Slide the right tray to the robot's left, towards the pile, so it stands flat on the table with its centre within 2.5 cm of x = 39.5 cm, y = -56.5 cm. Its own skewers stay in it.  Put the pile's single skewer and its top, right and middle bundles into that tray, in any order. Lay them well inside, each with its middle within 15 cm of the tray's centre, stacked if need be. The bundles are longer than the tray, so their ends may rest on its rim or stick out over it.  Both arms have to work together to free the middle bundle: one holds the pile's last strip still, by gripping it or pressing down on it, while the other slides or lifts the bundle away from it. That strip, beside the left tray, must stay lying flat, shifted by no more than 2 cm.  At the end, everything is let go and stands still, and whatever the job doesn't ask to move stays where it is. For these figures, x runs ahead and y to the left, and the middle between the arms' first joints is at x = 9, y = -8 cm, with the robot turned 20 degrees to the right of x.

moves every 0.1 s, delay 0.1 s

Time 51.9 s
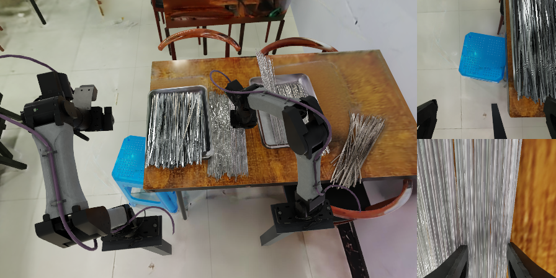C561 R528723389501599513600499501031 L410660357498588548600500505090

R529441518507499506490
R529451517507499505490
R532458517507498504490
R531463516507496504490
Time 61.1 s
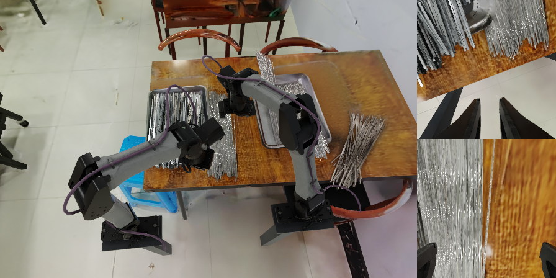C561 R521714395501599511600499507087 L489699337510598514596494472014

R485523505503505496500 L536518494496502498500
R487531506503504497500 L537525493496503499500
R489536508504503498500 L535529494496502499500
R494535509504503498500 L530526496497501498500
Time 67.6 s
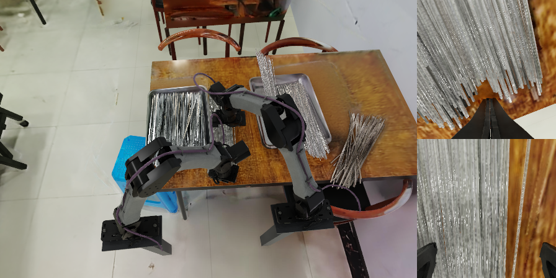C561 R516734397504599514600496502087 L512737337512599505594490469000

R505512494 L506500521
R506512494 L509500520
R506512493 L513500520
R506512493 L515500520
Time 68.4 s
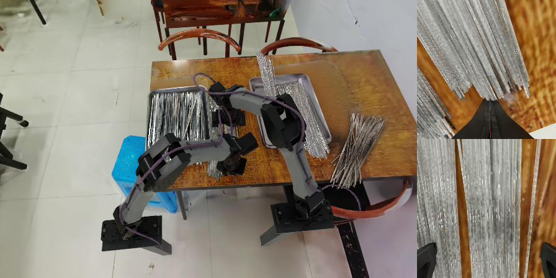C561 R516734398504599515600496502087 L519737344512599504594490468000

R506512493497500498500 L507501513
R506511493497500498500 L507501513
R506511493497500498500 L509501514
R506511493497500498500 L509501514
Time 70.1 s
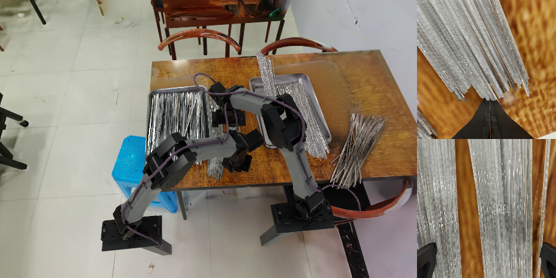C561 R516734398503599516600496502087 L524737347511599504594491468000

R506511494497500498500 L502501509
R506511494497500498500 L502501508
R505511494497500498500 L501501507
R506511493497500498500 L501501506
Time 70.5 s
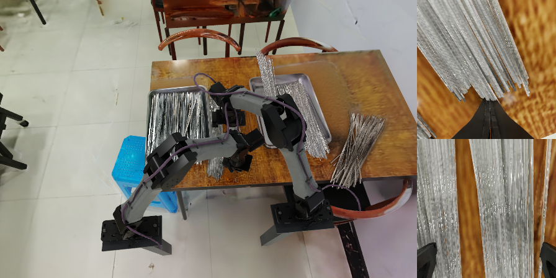C561 R516734398503599516600496502087 L524737347512599505594491467000

R506511494497500498500 L501501506
R506511493497500498500 L501501506
R506511494497500498500 L501501506
R506511493497500498500 L501501506
R506511493497500498500 L500501506
R506511494497500498500 L500501505
R505511494497500498500 L500501504
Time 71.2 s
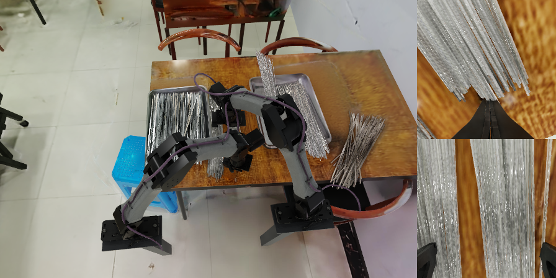C561 R516734398503599516600497502087 L525737348512599506594491467000

R506511494497500498500 L500501504
R505511494497500498500 L500501504
R505511494497500498500 L500501504
R506511494497500498500 L499501504
R505511494497500498500 L499501504
R505511494497500498500 L499501503
R506511494497500498500 L499501503
R505511494497500498500 L499501503
R505511494497500498500 L499501503
R506493494497500498500 L494483497
R506475494497500498500 L488465492
R508470498497498499493 L473463491
R509467503498496500493 L460460491
R508469507500496502500 L462465492
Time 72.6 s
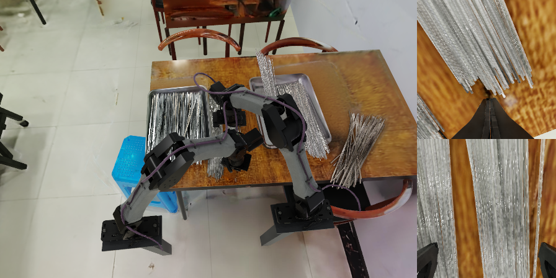C561 R517732396505599513600494503083 L521734348511599507594492467000

R509475510500494504488 L462477495
R510478513500494506488 L462488494
R508479514501494506493 L465493492
R504486512502494506495 L479498495499502497500
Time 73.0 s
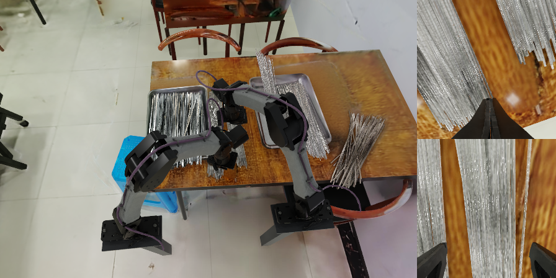C561 R520732398505599511600494507069 L508731348509599507595494469000

R500491510502495506500 L494501497501502495500
R499495508502495506500 L501504496501502495500
R499499505502496505500 L503503494500502495500
R499502503501497504500 L504501495499501496500
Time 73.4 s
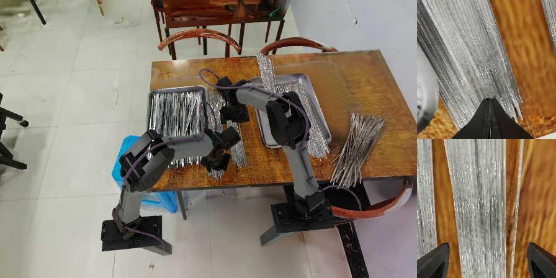C561 R521733400503599512599496510065 L503734348509599508595494468000

R499501504501498504500 L503503494499501496500
R498499505501499504500 L502504493498501497500
R499501504501499504500 L500507492498501498500
R500503502500499503500 L500509492498501498500
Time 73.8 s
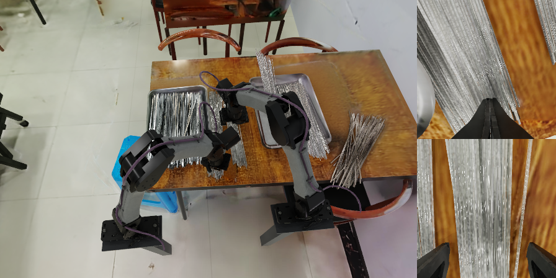C561 R521734400501599513599497511065 L504735349511599509594493468000

R501505501 L500512492498501498500
R501505502 L500514492497501498500
R501503502 L500514492497501498500
R502503501 L500514492497501498500
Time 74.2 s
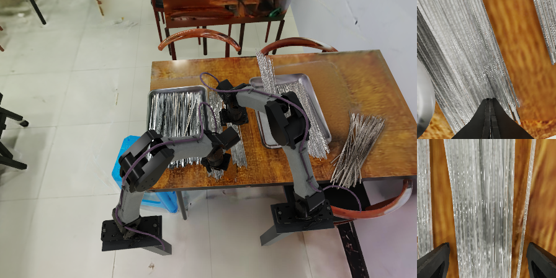C561 R521736400501599514599498511065 L504735349511599509594492468000

R502503500 L500514492497501498500
R502503500 L500514492497501499500
R502503500 L500514492497501499500
R502503500 L500514492497501499500
R502503500 L499514491497501499500
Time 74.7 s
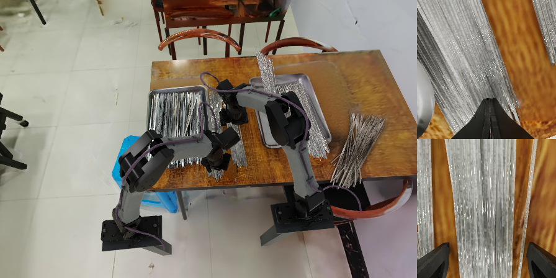C561 R521736401500599514599498511065 L504735349512599510594492468000

R502503500 L499514491497501499500
R502503500 L499514491496501499500
R501502500 L499514491496501499500
R501502499 L499514491496501499500
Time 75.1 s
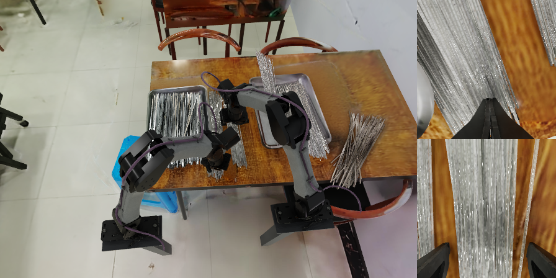C561 R521736401499599513599500512065 L504735349512599510594492468000

R502502499 L499514491496501499500
R502502499 L499514491496501499500
R502502499500500500460 L499514491496500499500
R502502499499500500460 L499514491496500499500
R502502499499500499460 L499514490496500499500
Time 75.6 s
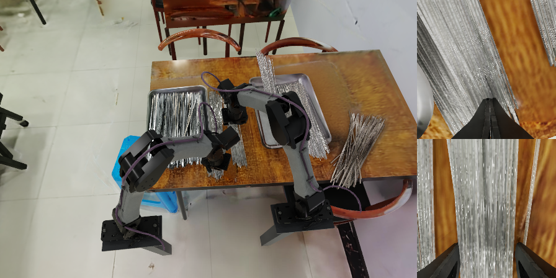C561 R521736401498599514599500512044 L505735349512599510594492468000

R502502498499500499460 L498514490496500499500
R502502498499500499460 L498514490496500500500
R501502498499500499460 L498514490496500500500
R504487499500500500490 L498514490496500499500
R506473501501500501490 L498514490496500500500
R507460503502500502490 L498514490496500500500
R509446504504500502490 L498514490496500500500
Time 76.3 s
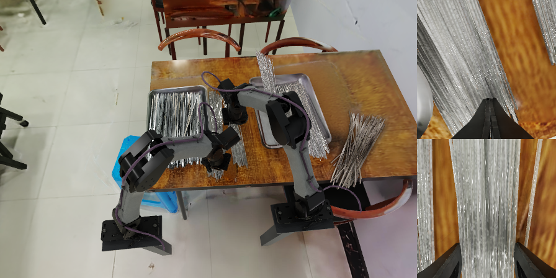C561 R521736401498599514599500512043 L505735349512599510594492468000

R509432505505501503490 L498514490496500500500
R507421507507500504490 L498514490496500500500
R500427510509500505490 L498514490496500500500
R501424514511500507490 L498514490496500499500
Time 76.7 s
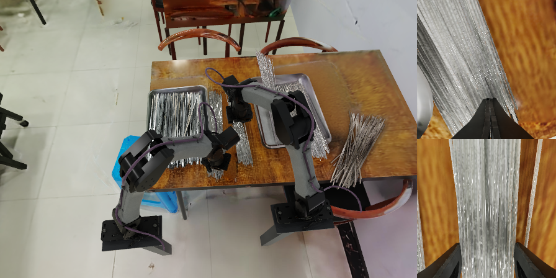C561 R526730400500599511599498512043 L505735349512599510594492468000

R507423513511500507490 L498514490496500500500
R509428512509500506490 L498514490496500500500
R521434512509500505490 L498514490496500500500
R529440511509500505490 L498514490496500500500
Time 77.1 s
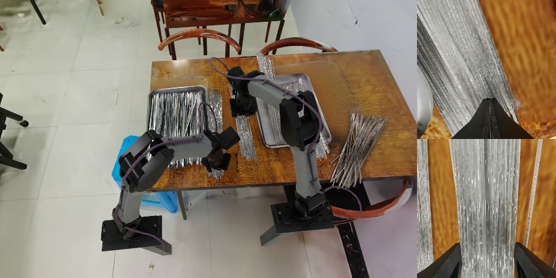C561 R529720402499599513599500511043 L505735349512599510594492468000

R529448508508500504490 L498514490496500500500
R533456505506500503490 L498499490496500500500
R533463503505500502490 L498484490496500500500
R536467502505499502490 L498470490496500500500
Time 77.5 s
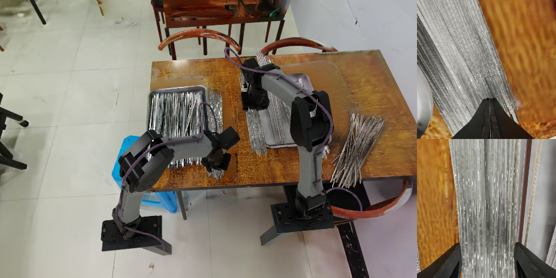C561 R540714404499599514600500508043 L505735349512599510594492468000

R526467501505499502490 L498468491496500499500
R527464503506499503490 L499456491497500498500
R528463505507499503490 L497447490497500498500
R533465504507499503490 L498438490497500498500
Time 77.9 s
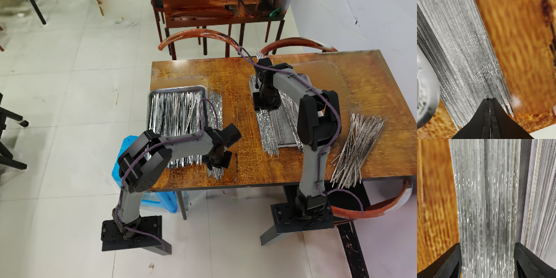C561 R552715404500599510600499507043 L505730349511599509594493468000

R525465504507498503490 L497446490497500498500
R528466505507499502490 L494448487497500499500
R529467505506498502490 L491449485496500500500
R533467504506498501490 L490444485496500500500
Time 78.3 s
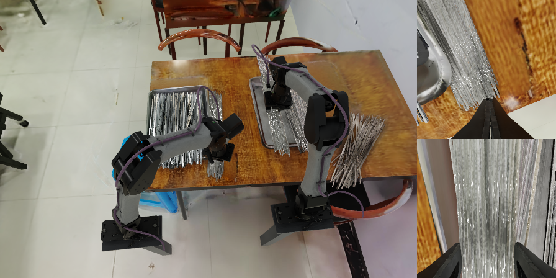C561 R563715404500600509600499505043 L507716351512599510594492468000

R524467502506498501490 L492451486497500499500
R528468502506499501490 L485453486498500499514
R532468502505499501490 L479456485498500500508
R536468502505499500490 L475455486498501500505
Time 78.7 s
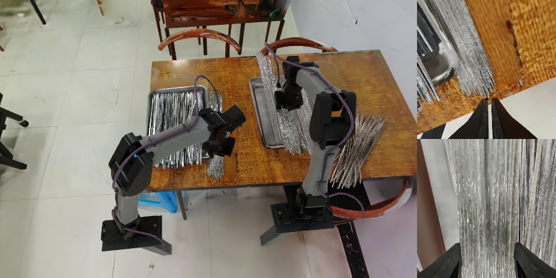C561 R573715404500600508600499505043 L506706351512599510594492468006

R537473503504499500490 L466457488501501500511
R535477504504499500490 L457463488503501500514
R525479505504498500490 L458471488503501501509
R513488505503498500490 L454482487503502502521
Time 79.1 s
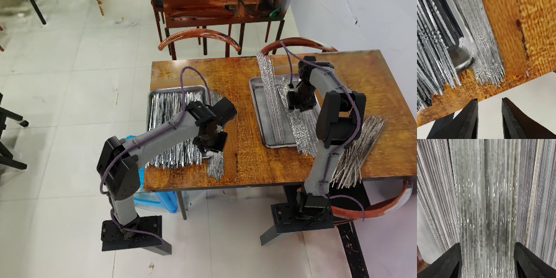C561 R586715403501600506600499503043 L498696351512598513595493468020

R504497505501497500490 L453490488503502503520
R500505505500498500490 L450495489504502502511
R499502505 L463491492504502500500
R499498504502499500490 L468489494506503499520
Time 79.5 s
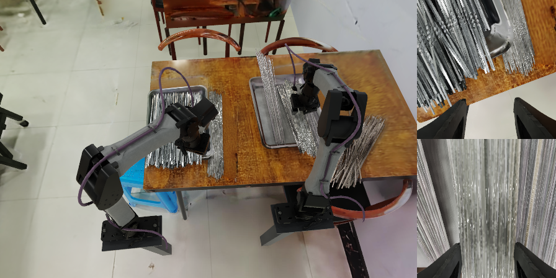C561 R589720403501600502600499504043 L483696350507599515595498469040

R499492504 L473490495506503499520
R499490505503499500490 L471493493505503499510
R499491504 L474492494504503499500
R499491503 L479492494504503498500
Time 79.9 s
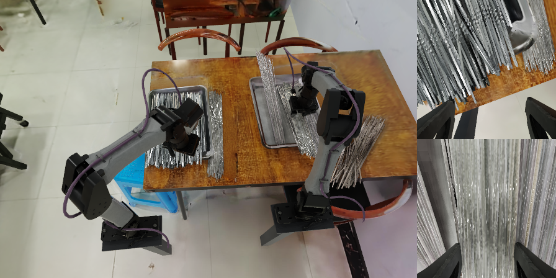C561 R589723402500600501600500504043 L473696351506598520595501468059

R499490503 L484493493504503498500
R499488503 L488494492503502498500
R499489504502500500490 L493493493502502498500
R499491503 L496492493502502498500
